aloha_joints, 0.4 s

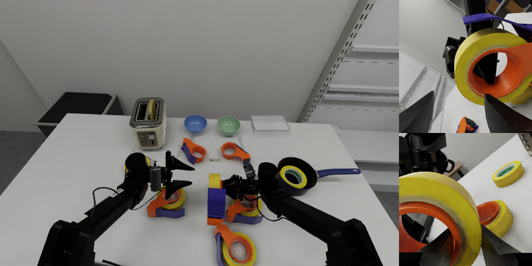R joints 21 94 49 27 -67 23, 297 -29 147, 6 99 -9, 79 -10 -60, 27. L joints -12 82 46 42 76 54, 291 75 218, 1 -100 0, -56 0 -83, 49. Camera -65 38 802, 70 2 -72, 4 -100 2
[-0.214, 1.424, 0.795, 0.729, 1.327, 0.945, 0.56, 0.372, 1.640, 0.848, 0.463, -1.167, 0.396, 0.30]

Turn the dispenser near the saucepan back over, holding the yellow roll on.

[-0.217, 1.460, 0.832, 0.727, 1.355, 0.999, 0.55, 0.408, 1.697, 0.841, 0.722, -1.181, 0.547, 0.00]
